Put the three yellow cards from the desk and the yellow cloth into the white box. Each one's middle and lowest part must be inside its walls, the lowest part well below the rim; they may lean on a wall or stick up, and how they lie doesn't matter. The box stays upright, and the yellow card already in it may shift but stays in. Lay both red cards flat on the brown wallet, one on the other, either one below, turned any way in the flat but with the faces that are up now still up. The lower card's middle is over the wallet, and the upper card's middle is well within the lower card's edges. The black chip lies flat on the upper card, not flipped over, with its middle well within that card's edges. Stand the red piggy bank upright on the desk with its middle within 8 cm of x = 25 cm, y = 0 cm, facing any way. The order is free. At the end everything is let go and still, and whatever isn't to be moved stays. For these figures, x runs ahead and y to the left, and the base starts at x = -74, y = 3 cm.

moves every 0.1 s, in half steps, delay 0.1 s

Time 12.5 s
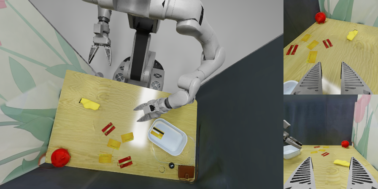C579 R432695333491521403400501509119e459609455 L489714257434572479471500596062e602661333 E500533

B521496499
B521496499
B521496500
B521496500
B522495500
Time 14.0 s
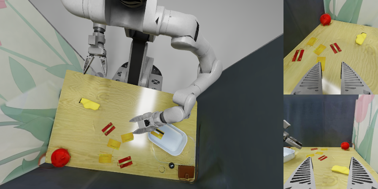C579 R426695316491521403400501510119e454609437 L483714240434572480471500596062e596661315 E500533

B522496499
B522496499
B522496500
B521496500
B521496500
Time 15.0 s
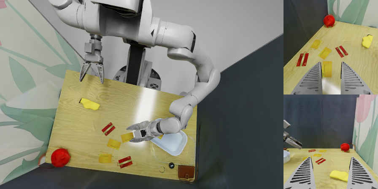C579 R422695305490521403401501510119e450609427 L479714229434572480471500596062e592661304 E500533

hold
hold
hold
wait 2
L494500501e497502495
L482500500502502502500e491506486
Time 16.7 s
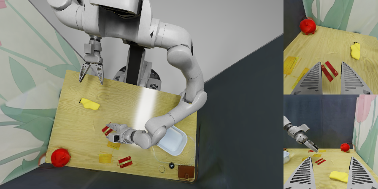C579 R422695304490521403401501510119e450609425 L439721237429570511501485599062e569661272 E500533

L430508506495528489500e424446409
L448514496492526483500e425436417
L469520482489524480500e427426422
L488522468486522476500e429418432
L508522453486518475500e433414442
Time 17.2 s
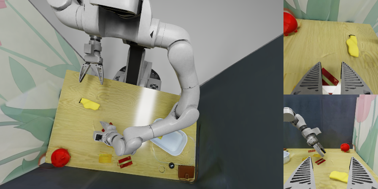C579 R422695304490521403401501510119e450609425 L430731239447582522522487597062e551647253 E500533

L523518437484514473500e440414452
L536514424482512473500e446416461
L544506416480510476500e452418470
L548498413481506478500e460424478
L546490414481502480500e466436485
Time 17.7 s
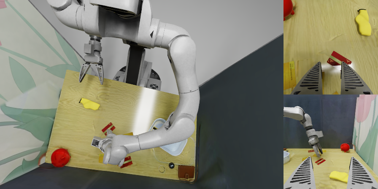C579 R422695304490521403401501510119e450609425 L442739223471595514529494596062e538629243 E500533

L540486423484502483500e471448490
L530486442489502488500e478460495
L516488463492500494500e487474497
L505492487e496488499
L499496496
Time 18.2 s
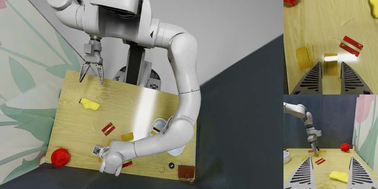C579 R422695304490521403401501510119e450609425 L449737211480598507529499596062e533620241 E500533

L499498496
L499498496
L499498496
L499498496
hold
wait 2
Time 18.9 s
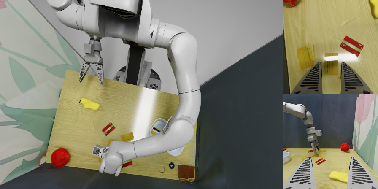C579 R422695304490521403401501510119e450609425 L449737210480598506529500596062e533620241 E500533

hold
L498520500e492510502
L497556503500504500500e482530504
L496568509e483538506
L499540506e489524505
L500514502
L500504498
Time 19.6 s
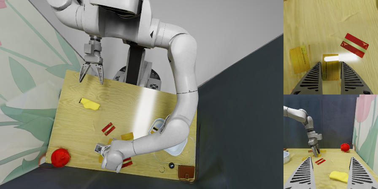C579 R422695304490521403401501510119e450609425 L449746211480598507530500595062e531624242 E500533

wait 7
L500502500
hold
hold
hold
hold
hold
L500502500
L500504500
hold
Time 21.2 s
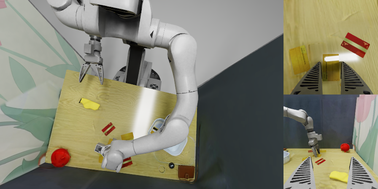C579 R422695304490521403401501510119e450609425 L449747211480598506531500595062e531624242 E500533

hold
hold
hold
L500502500
L500504500
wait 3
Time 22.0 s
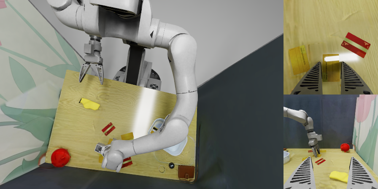C579 R422695304490521403401501510119e450609425 L449747211480598506531500595062e530625242 E500533

hold
L500500500500500500495
L500500500500500500495
L500500500500500500494
L502500500500500500494
L502500500500500500494
L502500500500500500494
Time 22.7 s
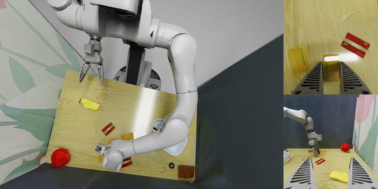C579 R422695304490521403401501510119e450609425 L449747211480598506531500595052e530625242 E500533

L502498500500500500494
L502500500500500500494
L502500500500500500495
L500500500500500500495
L500500500500500500507
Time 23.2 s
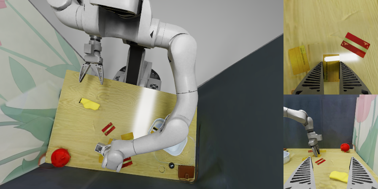C579 R422695304490521403401501510119e450609425 L449747211480598506531500595050e531625242 E500533

hold
hold
hold
L500480500500500500508
L500460500
L500424500
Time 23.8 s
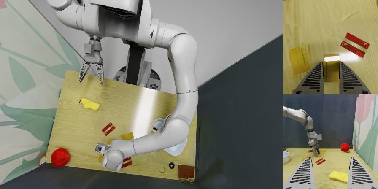C579 R422695304490521403401501510119e450609425 L449744211481598505531501595050e532622242 E500533

L499398504
L500388500
L500390500
L500432500
L500474502e498476500
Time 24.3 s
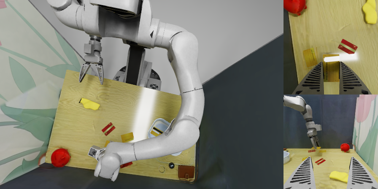C579 R422695304490521403401501510119e450609425 L449722210480598505531501595050e535611241 E500533

L502494508e496488501
L498492498
L496494501
L497496503
L497496503
L498498502
hold
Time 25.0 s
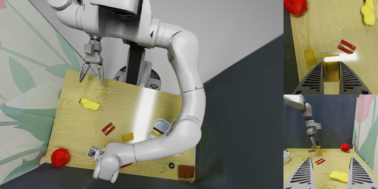C579 R422695304490521403401501510119e450609425 L449721211481598506531500595050e535609241 E500533

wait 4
L500498498e498498500
L502498491498504500500e500496500
L506498480494508501500e506494501
L514498470492512500500e513492501
L518496463490514500500e516488500
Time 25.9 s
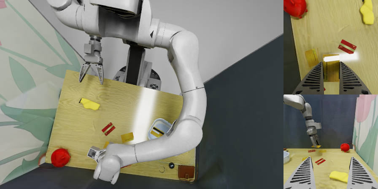C579 R422695304490521403401501510119e450609425 L449720208479598504536504593050e537608241 E500533

L523494464488518503500e523486501
L527492459486522501500e527482502
L531490456486526501500e528482504
L536488461486528501500e532480505
L548490466485530499500e536478506
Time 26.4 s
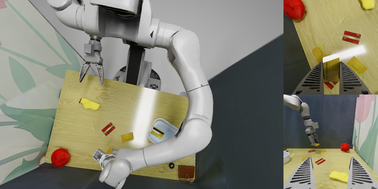C579 R422695304490521403401501510119e450609425 L455719199478597498554514583050e543604242 E500533

L553490471487534497500e537478508
L556490477487536497500e537478510
L567494487490536494500e540478511
L575494495492538494500e542480513
L583498505494540491500e544480514
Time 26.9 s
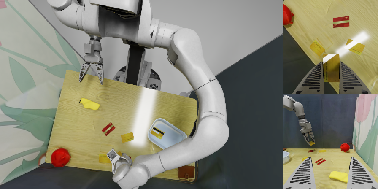C579 R422695304490521403401501510119e450609425 L470717195479598495578520559050e552599244 E500533

L592502516496540491500e545480516
L597504527498538490500e543480519
L602502532500538490500e544482521
L601502538502538489500e542484521
L607504545504538489500e540488522
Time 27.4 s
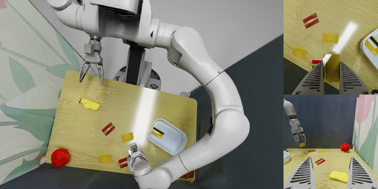C579 R422695304490521403401501510119e450609425 L493719203485599501595514527050e563595249 E500533

L608506551506536488500e538490522
L609504553507534488500e536490522
L605504554509532488500e534492521
L601502555510530490500e532494521
L597502554508526490500e532494521
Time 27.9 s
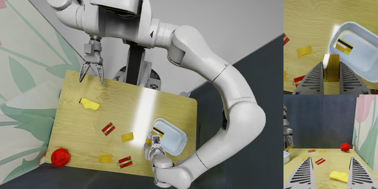C579 R422695304490521403401501510119e450609425 L518720218495599512600505497050e572593254 E500533

L589500549508524492500e530494522
L578500544508522492500e522498517
L568500536506518492500e520498514
L558500530504514493500e515498513
L544500521503510495500e512498509
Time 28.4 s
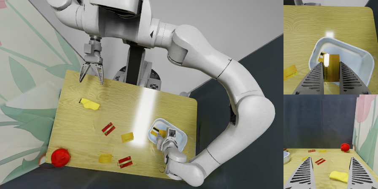C579 R422695304490521403401501510119e450609425 L535720230503598519598501480050e577592258 E500533

L529500510501506496500e508500506
L517500502e502500501
L512502499
L512502497
L512502497
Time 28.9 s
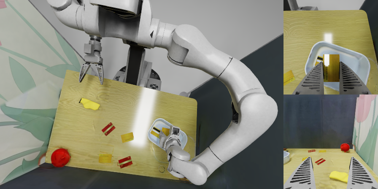C579 R422695304490521403401501510119e450609425 L537720231504598520598501478050e578592259 E500533

L512502497
L510502498
L508502498
L506502499
hold
hold
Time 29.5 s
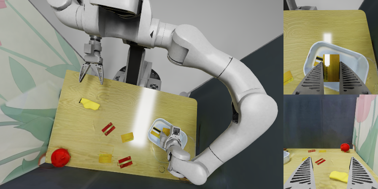C579 R422695304490521403401501510119e450609425 L538720231505598520597500478050e578593258 E500533

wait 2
L500524498e494512493
L501576498e485538479
L493618504e477558470
L493604514e478554474
L491552514e489530488
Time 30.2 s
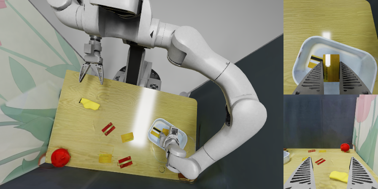C579 R422695304490521403401501510119e450609425 L540738230506598519597498477050e576598255 E500533

L489514507
L492504502
L492502500
L492500500
L491500498
L494500499
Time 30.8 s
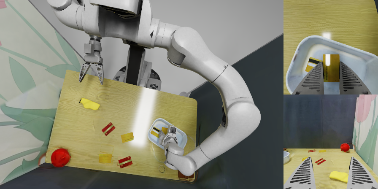C579 R422695304490521403401501510119e450609425 L539739231506598520597499477050e575601254 E500533

L496500501
hold
hold
L498500500500500502515
L498500500500500502515
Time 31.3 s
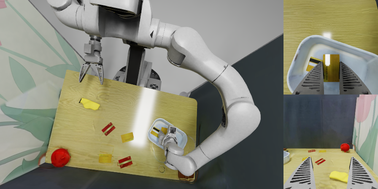C579 R422695304490521403401501510119e450609425 L538739231504598520597500478056e575601254 E500533

L502500501500500500509
hold
hold
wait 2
L502472500
L502444500
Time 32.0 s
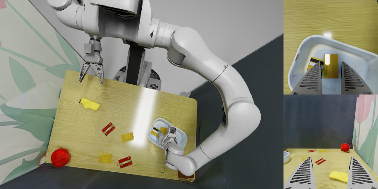C579 R422695304490521403401501510119e450609425 L539738231505598520597500478064e576600255 E500533

L500408498500500500530
L499386496500500500530
L498424490498500500515
L500472490
L502496501
